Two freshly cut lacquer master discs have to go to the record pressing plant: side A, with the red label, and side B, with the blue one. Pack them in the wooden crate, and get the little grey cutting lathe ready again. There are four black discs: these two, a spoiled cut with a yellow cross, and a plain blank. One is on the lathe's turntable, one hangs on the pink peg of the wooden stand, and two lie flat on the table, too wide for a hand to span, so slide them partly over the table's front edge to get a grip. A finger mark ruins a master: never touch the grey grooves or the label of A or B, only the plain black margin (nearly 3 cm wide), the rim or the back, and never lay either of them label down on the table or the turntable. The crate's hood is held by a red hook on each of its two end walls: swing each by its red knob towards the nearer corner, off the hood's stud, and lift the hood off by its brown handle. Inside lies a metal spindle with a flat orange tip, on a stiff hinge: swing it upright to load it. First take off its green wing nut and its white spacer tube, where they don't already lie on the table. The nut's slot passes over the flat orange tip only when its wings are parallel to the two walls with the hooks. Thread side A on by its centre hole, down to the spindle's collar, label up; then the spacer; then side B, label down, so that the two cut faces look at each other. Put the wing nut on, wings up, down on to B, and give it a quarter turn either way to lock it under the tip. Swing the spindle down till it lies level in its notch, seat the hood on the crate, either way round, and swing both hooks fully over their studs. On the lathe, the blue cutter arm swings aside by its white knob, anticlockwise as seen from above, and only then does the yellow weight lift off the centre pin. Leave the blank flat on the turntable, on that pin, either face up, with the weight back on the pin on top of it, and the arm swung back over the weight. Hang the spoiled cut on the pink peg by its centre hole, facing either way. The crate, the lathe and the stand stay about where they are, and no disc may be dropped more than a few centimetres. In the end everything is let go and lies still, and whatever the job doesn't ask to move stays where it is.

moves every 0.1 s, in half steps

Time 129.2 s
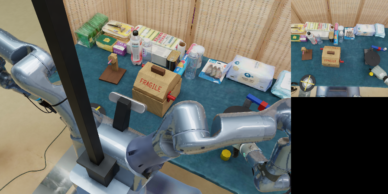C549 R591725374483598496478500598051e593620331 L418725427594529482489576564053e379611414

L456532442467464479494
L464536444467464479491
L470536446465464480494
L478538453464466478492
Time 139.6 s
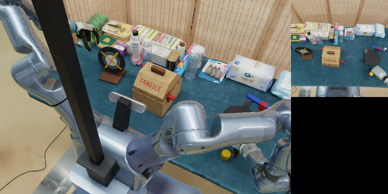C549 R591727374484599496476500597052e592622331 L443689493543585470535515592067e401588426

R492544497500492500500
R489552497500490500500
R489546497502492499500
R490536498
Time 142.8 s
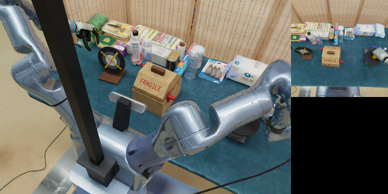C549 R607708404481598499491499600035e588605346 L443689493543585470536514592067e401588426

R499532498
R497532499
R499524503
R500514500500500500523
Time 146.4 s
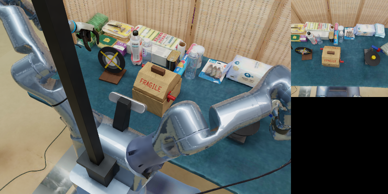C549 R635703405519598501496500600020e589608345 L443689493543585470535514592067e401588426

R425498469
R417500482
R415500492
R418498507
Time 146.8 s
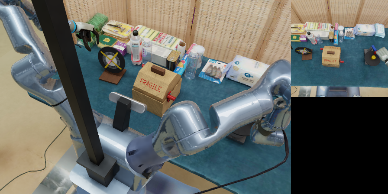C549 R617703401519598500496500600020e588603345 L443689493543585470536514592067e401588426

R422498515
R444500518
R460500518
R479498511503500501527
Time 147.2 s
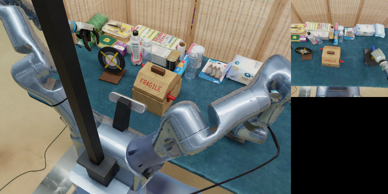C549 R608703404519598500497500600020e586603348 L443689493543585470536514592067e401588426

R489498506501500502527
R496500502500500500513
R497500499500500500505
hold
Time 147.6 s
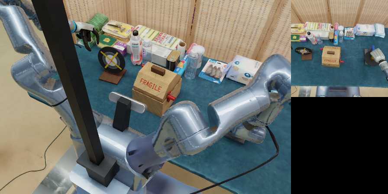C549 R607702404519598501497499600035e586603349 L443689493543585470536514592067e401588426

hold
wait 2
R497490499
R496478500
R494454501
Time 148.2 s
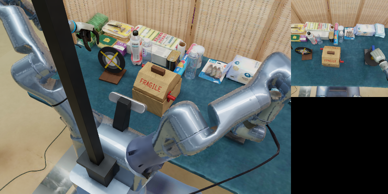C549 R606699404518598501496499600035e586600347 L443689493543585470536514592067e401588426

R490438498
R510452459506498503535
R532476418513496507535
R532480398499502498518
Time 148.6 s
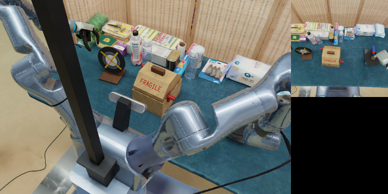C549 R607692396514599506495495600064e587594339 L443689493543585470536514592067e401588426

R512466410488502490506
R498474454493502495500
R502492483
hold
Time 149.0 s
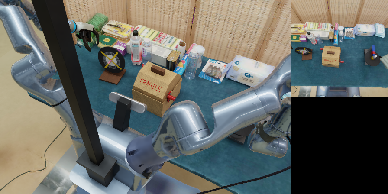C549 R609687385518598501496500600066e585588334 L443689493543585470536514592067e401588426

hold
hold
hold
hold
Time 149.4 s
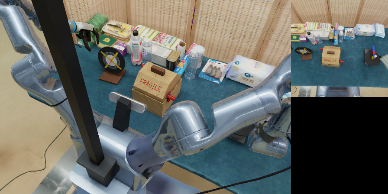C549 R609687385518598501496500600066e585588334 L443689493543585470536514592067e401588426

hold
hold
hold
hold
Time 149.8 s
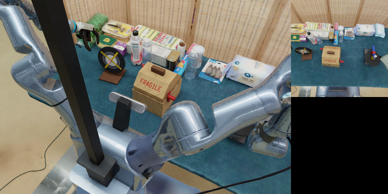C549 R609687385518598501497500600066e585588334 L443689493543585470536514592067e401588426

hold
hold
hold
hold
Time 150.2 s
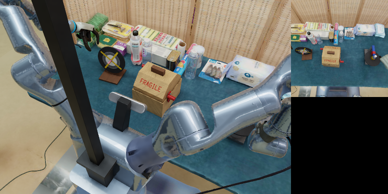C549 R609687385518598501497500600066e585588334 L443689493543585470536514592068e401588426

done
